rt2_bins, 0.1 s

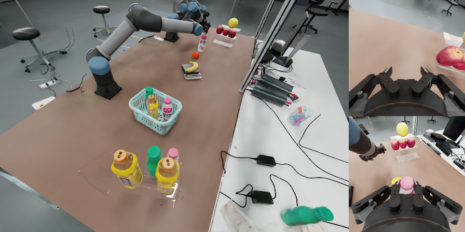R 407 374 232, 30 64 -71, 91 -42 0, 36. L 319 694 132, 4 65 -76, 97 16 18, 85. Camera 755 -1085 759, -23 59 -78, 90 43 7

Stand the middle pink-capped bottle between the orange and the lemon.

0 129 128 128 128 128 127 255 128 128 128 128 128 128 1
